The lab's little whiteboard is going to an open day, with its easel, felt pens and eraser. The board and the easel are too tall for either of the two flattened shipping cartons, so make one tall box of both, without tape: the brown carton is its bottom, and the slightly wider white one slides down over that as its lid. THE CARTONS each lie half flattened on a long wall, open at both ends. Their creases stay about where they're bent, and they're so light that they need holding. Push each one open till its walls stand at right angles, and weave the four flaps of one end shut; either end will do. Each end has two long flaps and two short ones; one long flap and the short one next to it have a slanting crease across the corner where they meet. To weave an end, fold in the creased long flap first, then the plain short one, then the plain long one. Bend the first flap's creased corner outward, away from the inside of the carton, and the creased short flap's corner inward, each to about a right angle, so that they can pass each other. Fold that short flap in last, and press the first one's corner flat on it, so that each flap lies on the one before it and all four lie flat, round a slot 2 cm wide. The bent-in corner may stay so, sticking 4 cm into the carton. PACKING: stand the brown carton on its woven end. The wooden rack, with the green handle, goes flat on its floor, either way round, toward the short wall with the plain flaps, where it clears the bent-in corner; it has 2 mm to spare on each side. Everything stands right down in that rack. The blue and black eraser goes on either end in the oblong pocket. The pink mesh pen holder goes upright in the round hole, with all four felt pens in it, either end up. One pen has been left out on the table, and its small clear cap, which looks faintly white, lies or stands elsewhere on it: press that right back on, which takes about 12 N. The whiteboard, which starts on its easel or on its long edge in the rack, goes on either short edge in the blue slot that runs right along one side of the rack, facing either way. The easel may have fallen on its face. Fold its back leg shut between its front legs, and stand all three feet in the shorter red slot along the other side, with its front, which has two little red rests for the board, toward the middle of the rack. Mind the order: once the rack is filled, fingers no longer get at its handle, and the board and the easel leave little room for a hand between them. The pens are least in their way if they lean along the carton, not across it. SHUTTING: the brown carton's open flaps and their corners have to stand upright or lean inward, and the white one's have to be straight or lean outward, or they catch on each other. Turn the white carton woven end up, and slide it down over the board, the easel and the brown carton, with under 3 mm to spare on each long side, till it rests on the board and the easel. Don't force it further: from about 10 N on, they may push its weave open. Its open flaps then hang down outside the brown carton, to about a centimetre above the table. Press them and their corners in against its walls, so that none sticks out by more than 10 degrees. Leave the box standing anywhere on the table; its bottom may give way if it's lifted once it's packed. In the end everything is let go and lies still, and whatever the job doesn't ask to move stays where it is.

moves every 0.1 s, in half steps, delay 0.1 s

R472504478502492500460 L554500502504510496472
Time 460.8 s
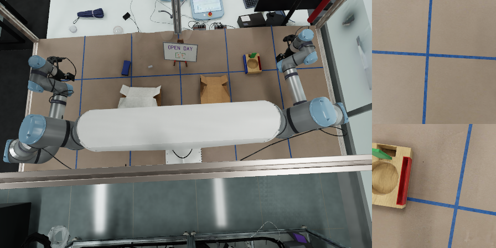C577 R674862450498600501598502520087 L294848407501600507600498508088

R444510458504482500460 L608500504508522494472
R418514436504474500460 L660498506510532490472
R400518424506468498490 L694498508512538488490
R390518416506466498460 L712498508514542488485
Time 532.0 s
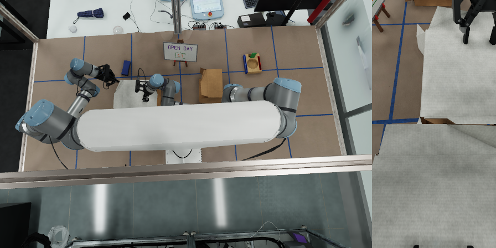C577 R420873390456590501502499600060 L377865412557582499498500400000

R502504498 L488494480
R502504498 L452488472
R502504498 L456492438
R502504498 L468496408
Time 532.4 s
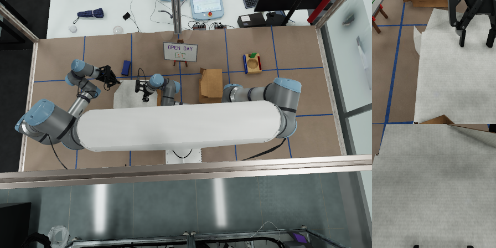C577 R420873390456590501502499600060 L376864409557582499498500400000

R502504498 L490502380
R502504498 L508508362
R502504498 L516512354
R502504498 L518516352
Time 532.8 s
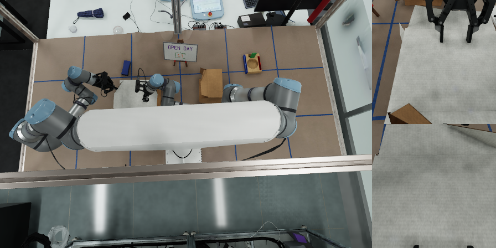C577 R420873390456590501502499600060 L374865395557582499498500400000

R502504498 L504528386
R502504498 L490542420
R502504498 L486554454
R502504498 L488564476
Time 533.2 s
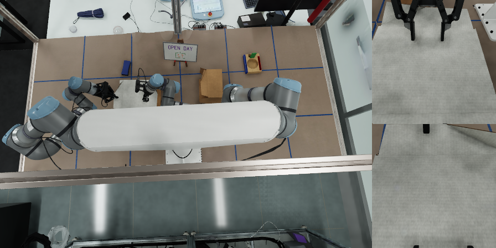C577 R420873390456590501502499600060 L375868382557582499498500400000

R502504498 L498572488
R502504498 L508574494
R502504498 L526570498
R502504498 L540564498
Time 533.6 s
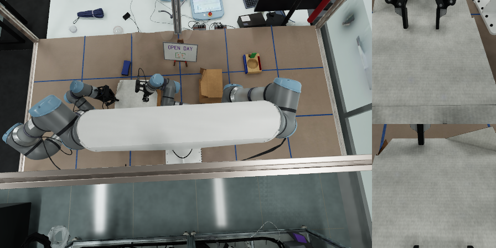C577 R420873390456590501502499600060 L375876380557582499498500400000

R502504498 L500548482
R502504498 L456532464
R502504498 L418518442
R502504498 L390508424
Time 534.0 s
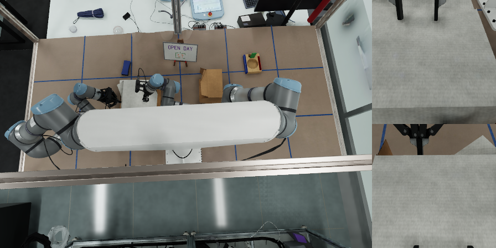C577 R420873390456590501502499600060 L374882378557582499498500400000

R502504498 L394504402
R502504498 L404502384
R502504498 L432506366
R502504498 L458510354
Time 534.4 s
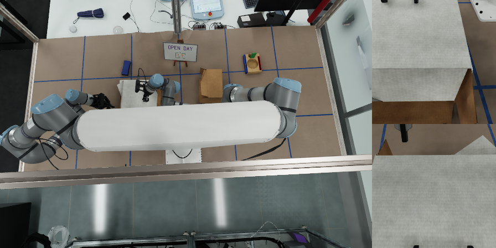C577 R420873390456590501502499600060 L362882366557582499498500400000

R502504498 L508508376
R502504498 L546506402
R502504498 L576504446
R502504498 L592502484
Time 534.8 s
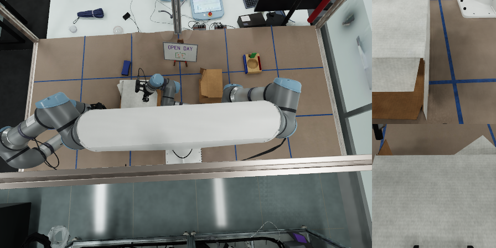C577 R420873390456590501502499600060 L363883352557582499498500400000

R502504498 L572502520
R502504498 L550504546
R502504498 L530504564
R502504498 L516502574
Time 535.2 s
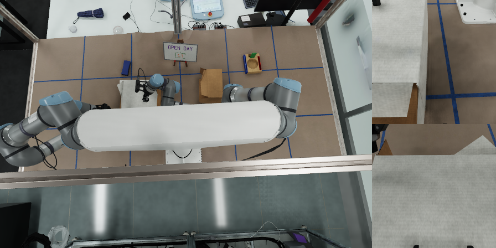C577 R420873390456590501502499600060 L371883354557582499498500400000

R502504498 L514504576
R502504498 L518504578
R502504498 L532502570
R502504498 L544502564
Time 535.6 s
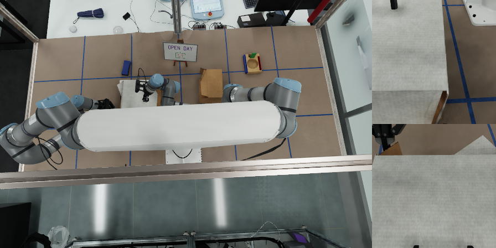C577 R420873390456590501502499600060 L373884363557582499498500400000

R502504498 L538502546
R502504496 L530500532
R502504496 L518502518
R502504496 L510502510
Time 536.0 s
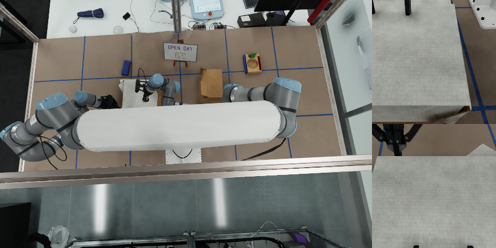C577 R420873390456590501502499600060 L378884368557582499498500400000

R502504496 L504500506
R502504496 L502500504
R502504496
R502504498
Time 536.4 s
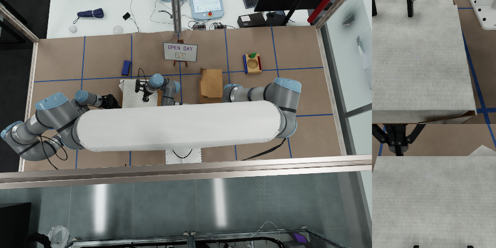C577 R420873390456590501502499600060 L378884369557582499498500400000

R502504498
R502504498
R502504498
R502504498 L472512522
R502504498 L446524544500502500500
R502504496 L422546556
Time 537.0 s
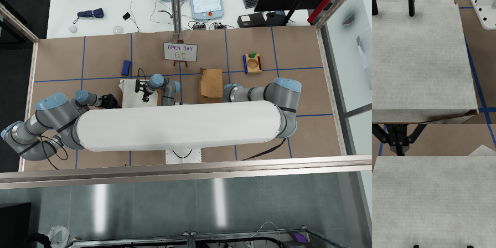C577 R420873390456590501502499600060 L377885370557582499498500400000

R502504496 L408564562
R502504498 L410584556
R502504498 L414598548
R502504498 L446606534
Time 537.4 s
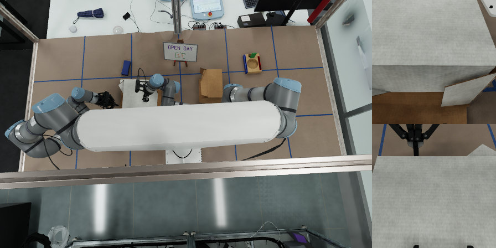C577 R420873390456590501502499600060 L366893377557582498497500400000

R502504496 L474610522
R502504496 L492584512
R502504498 L502560504
R502504496 L512534500
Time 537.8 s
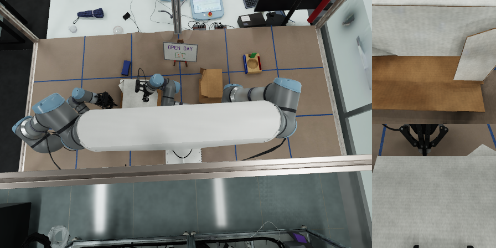C577 R420873390456590501502499600060 L362904380557582498497500400000

R502504498 L522518498
R502504498 L530508498
R502504498 L536504498
R502504498 L538488498
